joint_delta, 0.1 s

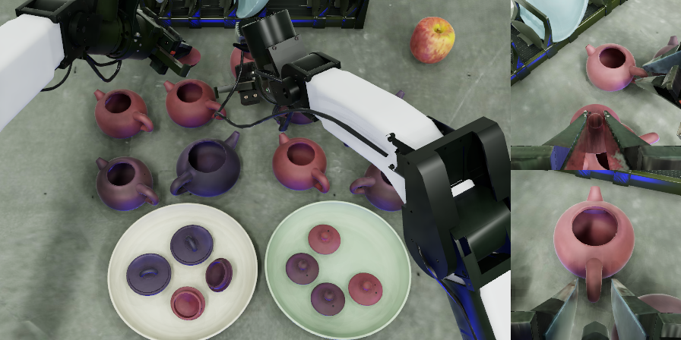R joints 30 141 116 -21 10 11, 569 -15 46, 66 17 -73, 25 -97 0, 26. L joints -13 128 109 -27 24 24, 560 105 127, 51 -53 -68, -72 -70 1, 12. Camera -15 -3 724, 52 0 -85, 1 -100 1

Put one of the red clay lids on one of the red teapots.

R500501501500500500474 L500500500500500500488
